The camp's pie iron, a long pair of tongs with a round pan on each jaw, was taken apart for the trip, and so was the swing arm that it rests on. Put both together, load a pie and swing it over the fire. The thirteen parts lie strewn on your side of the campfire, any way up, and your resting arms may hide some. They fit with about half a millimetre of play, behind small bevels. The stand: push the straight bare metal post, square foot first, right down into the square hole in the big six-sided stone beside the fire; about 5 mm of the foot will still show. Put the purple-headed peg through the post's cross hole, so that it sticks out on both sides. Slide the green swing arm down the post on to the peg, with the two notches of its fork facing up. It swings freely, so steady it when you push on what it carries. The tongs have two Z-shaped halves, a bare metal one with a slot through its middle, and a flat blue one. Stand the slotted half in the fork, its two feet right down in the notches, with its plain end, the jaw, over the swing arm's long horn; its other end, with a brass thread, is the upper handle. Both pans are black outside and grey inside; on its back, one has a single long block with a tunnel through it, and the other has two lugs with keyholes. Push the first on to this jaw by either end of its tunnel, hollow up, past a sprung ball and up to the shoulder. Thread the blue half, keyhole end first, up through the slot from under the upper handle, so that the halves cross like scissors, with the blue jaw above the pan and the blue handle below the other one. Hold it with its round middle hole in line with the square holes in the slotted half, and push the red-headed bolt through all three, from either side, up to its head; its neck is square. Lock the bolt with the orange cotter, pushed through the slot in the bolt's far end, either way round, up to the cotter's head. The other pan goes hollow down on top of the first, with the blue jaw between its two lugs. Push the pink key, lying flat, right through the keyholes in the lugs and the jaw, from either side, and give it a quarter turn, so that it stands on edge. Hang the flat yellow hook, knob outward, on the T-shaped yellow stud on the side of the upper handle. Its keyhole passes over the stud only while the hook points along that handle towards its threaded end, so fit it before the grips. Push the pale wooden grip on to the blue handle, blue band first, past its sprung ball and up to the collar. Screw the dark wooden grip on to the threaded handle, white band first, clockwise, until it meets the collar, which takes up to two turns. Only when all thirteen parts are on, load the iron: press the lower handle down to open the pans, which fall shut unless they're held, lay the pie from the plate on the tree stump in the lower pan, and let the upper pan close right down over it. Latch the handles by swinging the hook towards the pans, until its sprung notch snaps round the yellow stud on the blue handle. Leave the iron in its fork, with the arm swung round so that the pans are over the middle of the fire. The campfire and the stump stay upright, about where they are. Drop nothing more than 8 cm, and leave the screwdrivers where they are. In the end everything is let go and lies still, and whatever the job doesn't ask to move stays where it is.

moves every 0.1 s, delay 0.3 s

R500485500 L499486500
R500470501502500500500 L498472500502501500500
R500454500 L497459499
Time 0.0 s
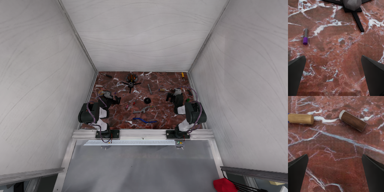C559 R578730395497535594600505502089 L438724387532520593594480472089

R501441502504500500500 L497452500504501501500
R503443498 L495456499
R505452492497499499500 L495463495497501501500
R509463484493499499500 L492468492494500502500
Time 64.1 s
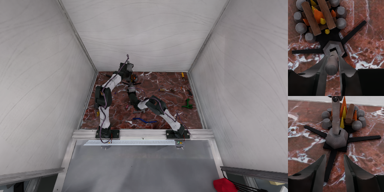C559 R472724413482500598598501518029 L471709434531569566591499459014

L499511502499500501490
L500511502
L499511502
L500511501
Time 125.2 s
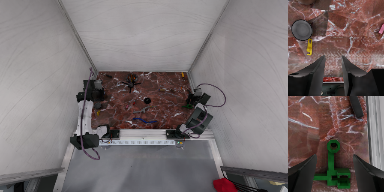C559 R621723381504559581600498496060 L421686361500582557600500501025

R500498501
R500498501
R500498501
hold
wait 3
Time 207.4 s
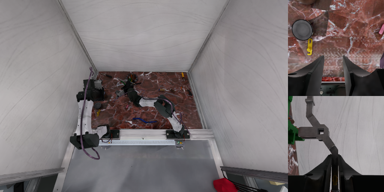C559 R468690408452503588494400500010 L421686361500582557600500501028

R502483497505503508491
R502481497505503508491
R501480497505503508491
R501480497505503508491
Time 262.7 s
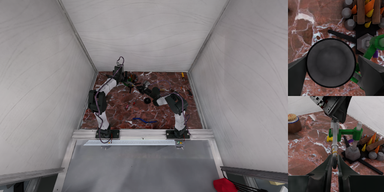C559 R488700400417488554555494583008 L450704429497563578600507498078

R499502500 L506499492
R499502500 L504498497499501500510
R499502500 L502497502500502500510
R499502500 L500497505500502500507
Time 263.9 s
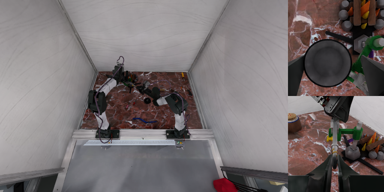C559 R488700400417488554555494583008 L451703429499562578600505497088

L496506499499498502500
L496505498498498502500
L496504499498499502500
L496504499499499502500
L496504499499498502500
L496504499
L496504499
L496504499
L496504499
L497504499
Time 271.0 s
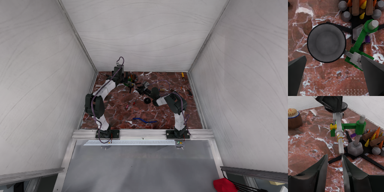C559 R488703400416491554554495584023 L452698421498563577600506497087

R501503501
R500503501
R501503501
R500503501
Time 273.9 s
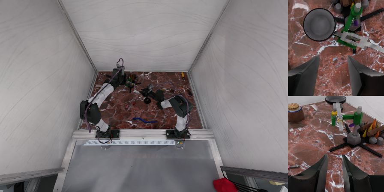C559 R498703393417494555555496583023 L456691408505562578599506489044

R538500496489512496500 L532521466498522500500
R535508494486511495500 L531523465498521501500
R534511494485511494500 L532525463497522501500
R534511494485511494500 L532525463497522501500
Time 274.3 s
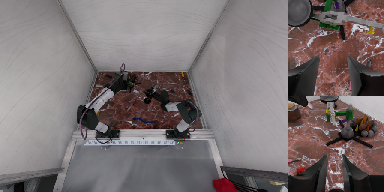C559 R508698389421497561561498579023 L463694397517564575596507473044

R533513493485511494500 L531525464497522501500
R532508495486511495500 L531525462497522501500
R531503497487511496500 L531525461497523501500
R529498498488511496500 L531525462497522501500
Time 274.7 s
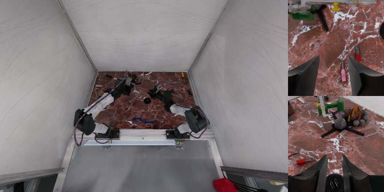C559 R517696386427506568568502573023 L472697386530565570589507456044

R529498498488511496500 L531525461497522501500
R529497497488511496500 L531526461497522501500
R529497497489510496500 L529526461497522501500
R531499496488510496500 L529525461496522501500
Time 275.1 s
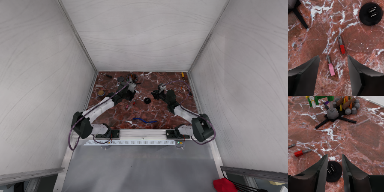C559 R525695384434515573575505566023 L480700375543566562579506439044

R532499495487511496500 L529525460496522501500
R531499494488511496500 L528524461497521501500
R531497493488510495500 L528528459496522501500
R532498492488510494500 L527530459496521502500
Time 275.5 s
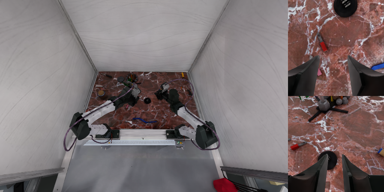C559 R533693382441525577580507559023 L489704364553567552566505425044

R534498493488510493500 L527531459495522503500
R536498491488511493500 L528531458495522503500
R537498489487511493500 L528533458495522503500
R537498488487511493500 L526535459495521503500
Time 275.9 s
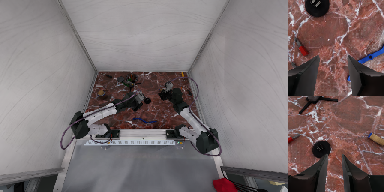C559 R541692379450535579586509551023 L497707353562568540551504414044

R539497487487511493500 L525537458495521504500
R540498485486511492500 L525537459496521504500
R539498485486511493500 L524536462497520504500
R535499486486510493500 L523539465497519504500
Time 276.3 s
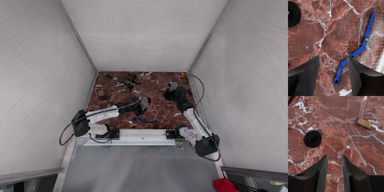C559 R552690376460546580591509540023 L506710341568568527534503406044

R532501487486509494500 L521542468497517504500
R530503488486508494500 L518540477497512502500
R530505489485508494500 L514537483497508501500
R535503487484509493500 L507528490497505500500
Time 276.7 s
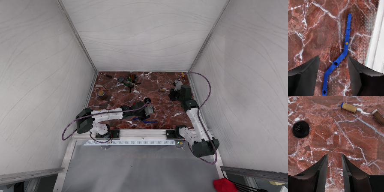C559 R563689372472556578595508529023 L514715332571569514518502402044

R537500486484510493500 L503522493497503500500
R537497486486510494500 L500520493497503501500
R525499489489506495500 L497521492496503503500
R520501489490505496500 L495523491496503504500
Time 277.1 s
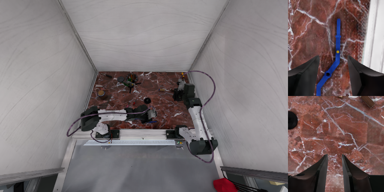C559 R572689369482567572598506519023 L519720328572568510512503401044

R517502490490504497500 L494524492496503504500
R519499492491505497500 L494522492496503504500
R519498495493505497500 L497514495497502503500
R515498496494504497500 L501503497
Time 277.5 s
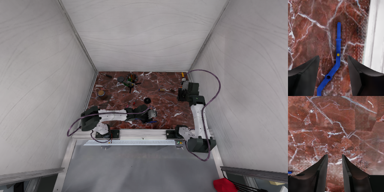C559 R579688365491574567599503511023 L519721328573567510511502401044

R512499497495503498500 L502498499
R511499497495503499500 L502497500
R511498497495504499500 L501497501
R512498497494504499500 L500498501
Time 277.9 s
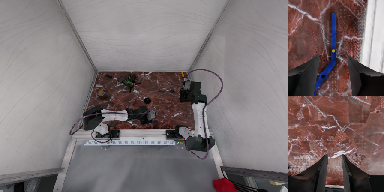C559 R583687363495578563600501506023 L518726326571570506509499400044

R511497498495504499500 L500498501
R509498499496503499500 L500498501
R506499500497502500500 L500498501
R504499501 L501498501
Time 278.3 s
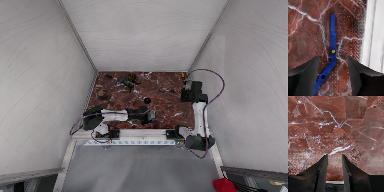C559 R586687362498580560600500503023 L518726326571570506509499400044

R504499502 L501498501
R504499503 L501498500
R504499503 L501498501
R503499503 L501498501
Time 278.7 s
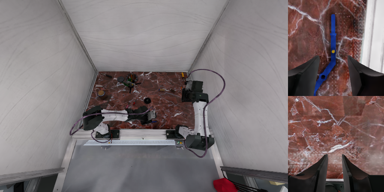C559 R587687361499581558600500502023 L518726326571570506509499400044

R501499501 L500498501
hold
hold
hold
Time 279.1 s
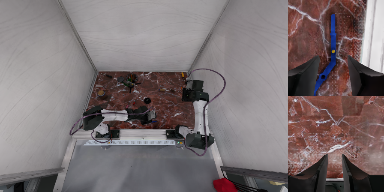C559 R588687362499582558600500501023 L518726326571570506509499400044

hold
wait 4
L503506503502499499500
L506513504
L509519504502499499500
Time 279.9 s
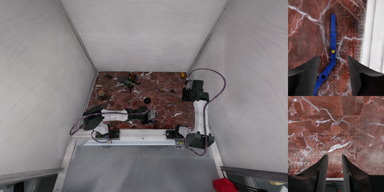C559 R588687362499582557600500501023 L518726326571570506509499400044

L509526504
L506525502501499500500
L504522501
L503521500
L500520499
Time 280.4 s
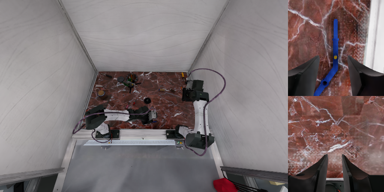C559 R588687362499582557600500501023 L521728327572569507509500400044

L498524498
L496524498
L497523498
L496525498
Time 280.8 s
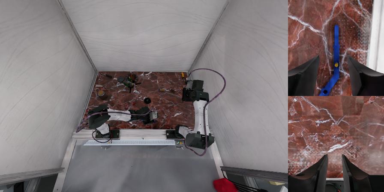C559 R588687362499582557600500501023 L523730328574567508509501400044

L497524497
L497524497
L495522497
L494519498
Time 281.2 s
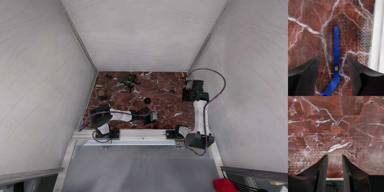C559 R588687362499582557600500501023 L525732328574567508509502400044

L493517498
L492516498
L492517498499499503500
L491517498499499503500
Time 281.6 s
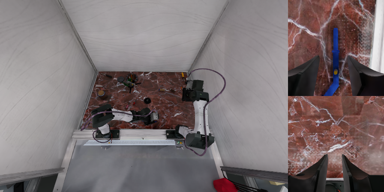C559 R588687362499582557600500501023 L525734328574567508508502400044

L492515498499500503500
L495510499
L500502500
hold
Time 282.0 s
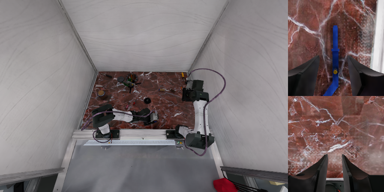C559 R588687362499582557600500501023 L524736327573568507509502400044

hold
hold
L499500500499500500460
L499500500499500500460
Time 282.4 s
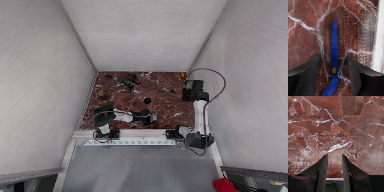C559 R588687362499582557600500501023 L524738327572569507509501400044

L499500500500500500470
L500500499500500500491
L500500499500500500490
L499500500500500500490
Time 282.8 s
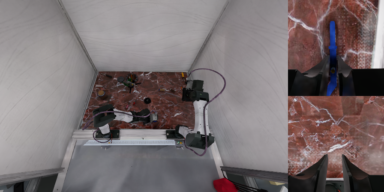C559 R588687362499582557600500501023 L524738327572569507509501400010

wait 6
L503486501500500499490
L507472503501500498490
L506466506502500498490
L506460510504500497490
L510447518510503494490
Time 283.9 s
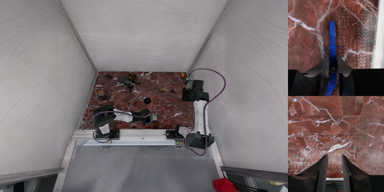C559 R588687362499582557600500501023 L524738327572569507509501400010

L511438524515505492490
L511445531521508491490
L509456535525510490490
L510471534527512491490
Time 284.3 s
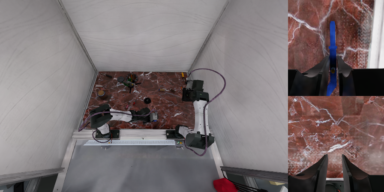C559 R588687362499582557600500501023 L523731328572569508508503400010

L514477533527514491490
L516476534528515490490
L517475534529515489490
L517475535530515489490
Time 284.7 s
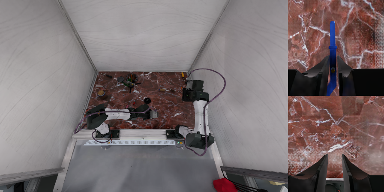C559 R588687362499582557600500501023 L525722337578561514499524403010

L517475534530515489490
L518473534530516489490
L518472533530515489490
L516475524524512491490
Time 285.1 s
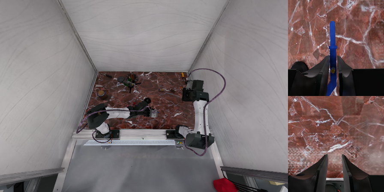C559 R588687362499582557600500501023 L527719345583553518492543410010

L515475519521511491490
L515474517518510491490
L515473519518510491490
L514473522518509491490
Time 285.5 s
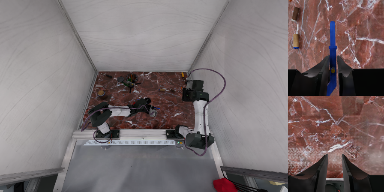C559 R588687362499582557600500501023 L530716353588544519486562423010

L514474519518508491490
L515474518517507491490
L515474516516507491490
L513475515514506492490
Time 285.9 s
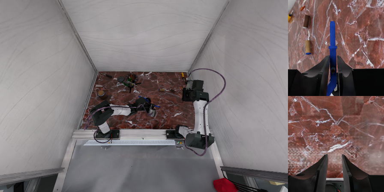C559 R588687362499582557600500501023 L531714357590539518483571432010

L511476513511504493490
L510476510509503493490
L510477508507503493490
L510478508506503494490
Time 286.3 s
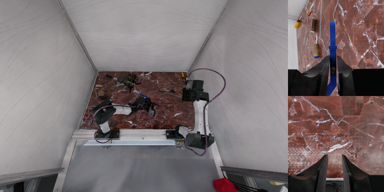C559 R588687362499582557600500501023 L533714359592535517482578439010

L509480507506502495490
L508482507505501495490
L506486505504501496490
L503493503
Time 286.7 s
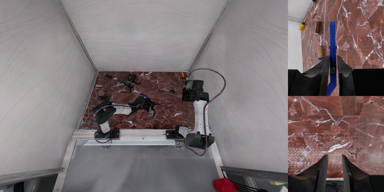C559 R588687362499582557600500501023 L534712360593532517483580442010

L501499502
hold
hold
hold
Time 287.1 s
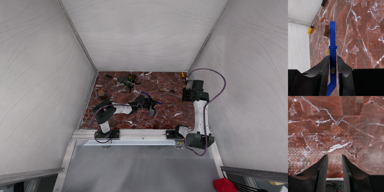C559 R588687362499582557600500501023 L535708362595527517486583446010

hold
R496503500501497502513
R491505500501493505513
R487508499502490508509
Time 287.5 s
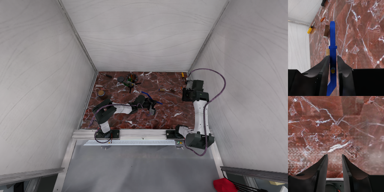C559 R588687362499582557600500501023 L535708362595527517486583446010

R483512499502488510500
R478515498502484513500
R474515498502480515500
R471517496500478518500
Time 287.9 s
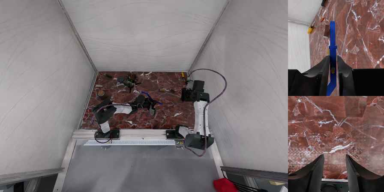C559 R587687362495581559600504504036 L535708362595527517486583446010

R469520493498477520500
R467519492498476521500
R466519491498475522500
R465516490499475522500
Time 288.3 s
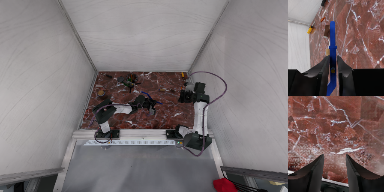C559 R582690361477578558597515518036 L535708362595527517486583446010

R465513489500475523500
R465512489500476523500
R465511488500476523500
R463510487500476524500
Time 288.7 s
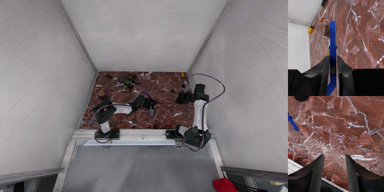C559 R575694360454572552588530537036 L535708362595527517486583446010

R462509485501476524500
R460509486501476525500
R460509486501477525500
R459506490501482521500
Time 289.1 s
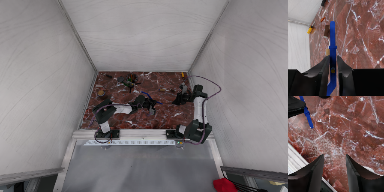C559 R569697359434562541573542554036 L535708362595527517486583446010

R462504492502487517500
R467500494502492514500
R476497497502495511500
R481498498500498508500
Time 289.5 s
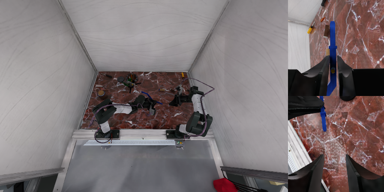C559 R561701358418550528554551567036 L535708362595527517486583446010

R483500497498499506500
R483503496496499505500
R485503495496499505500
R487502497496499505500
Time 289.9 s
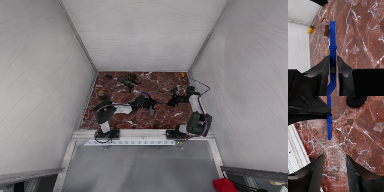C559 R556702359415546527549549572036 L535708362595527517486583446010

R488501497496499504500
R488500497496499504500
R489501495496499504500
R491501494496499504500
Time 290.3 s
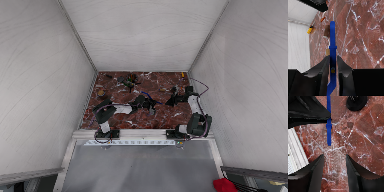C559 R554703361415545527549549572036 L535708362595527517486583446010

R492502492496499504500
R492502491496498503500
R492503490495498503500
R492502489495498503500
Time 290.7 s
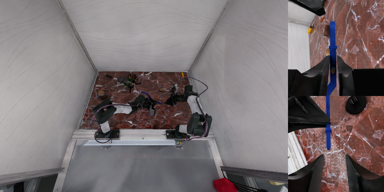C559 R553702362415545528549549572036 L535708362595527517486583446010

R493502490496498503500
R495501492497499503500
R496498495498499503500
R497497497
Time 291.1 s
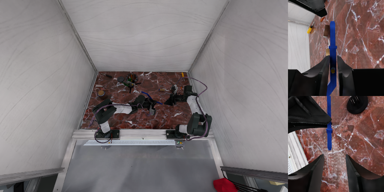C559 R552703361415545527549550571036 L535708362595527517486583446010

R498497498
R499498499
hold
hold
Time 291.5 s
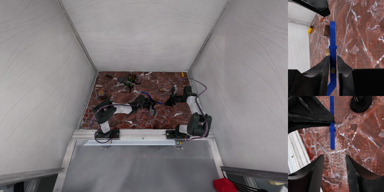C559 R551703360414544525547553570036 L535708362595527517486583446010

hold
hold
R501500502
R501500502
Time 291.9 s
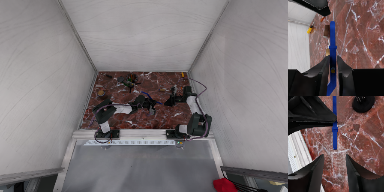C559 R550703359413543525546554570036 L535708362595527517486583446010

R501500502
hold
R501500502
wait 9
R497503501500500500508
